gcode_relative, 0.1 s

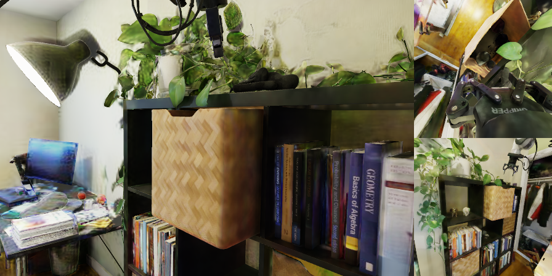R 545 12 454, 26 1 -96, 76 61 21, 88. Camera 16 -453 305, 72 69 -7, 69 -72 1

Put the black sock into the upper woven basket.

G91 G1 X7.2 Y-3.7 Z4.9 A-1.2 B-0.9 C3.6 S87.6
